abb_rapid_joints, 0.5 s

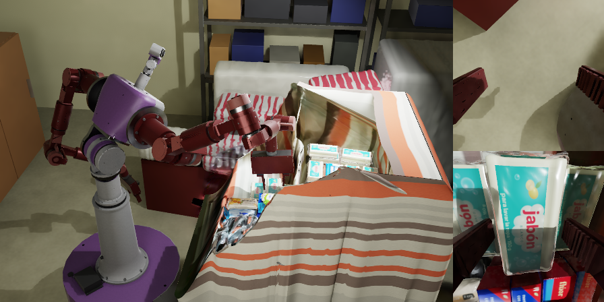R joints 100 40 -67 -109 113 68 -11, 475 -520 -65, 8 -8 -99, 70 -70 11, 69. L joints 74 89 -77 -82 10 45 -17, 304 398 -616, 24 0 -97, -2 -100 0, 92. Base. Head -43 35. Camera -644 -1592 1156, 52 64 -56, 78 -63 0
T_ROB_R: MoveAbsJ [100.3,39.7,-66.8,-108.8,113.1,67.6,-11.2], vmax, fine, tool0;
T_ROB_R: g_MoveTo 69.1;
T_ROB_L: MoveAbsJ [73.8,89.3,-77.4,-82.0,10.0,45.2,-16.6], vmax, fine, tool0;
T_ROB_L: g_MoveTo 92.0;
Set_base [0.0,0.0,0.0];
Set_head [-42.9,34.9];

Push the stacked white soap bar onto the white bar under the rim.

T_ROB_R: MoveAbsJ [102.0,39.7,-66.5,-108.3,114.3,69.3,-12.0], vmax, fine, tool0;
T_ROB_R: g_MoveTo 68.7;
Set_head [-42.8,34.9];
